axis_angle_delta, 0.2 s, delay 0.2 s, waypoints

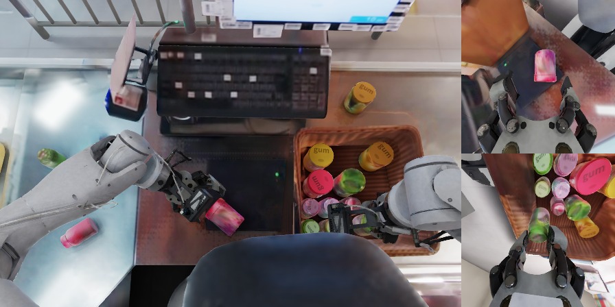R 230 -274 211, -10 0 -99, 99 -3 -10, 37. L 296 80 105, -35 -69 -63, -71 63 -30, 87. Camera 184 34 964, 27 -1 -96, -4 -100 0

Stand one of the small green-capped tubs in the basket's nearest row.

right position: -0.1 -0.1 -1.0; rotation: 0.11 0.64 0.76 0.1; gripper: 1.6
left position: 0.1 0.3 -0.2; rotation: 0.95 -0.28 -0.16 0.7; gripper: 8.7
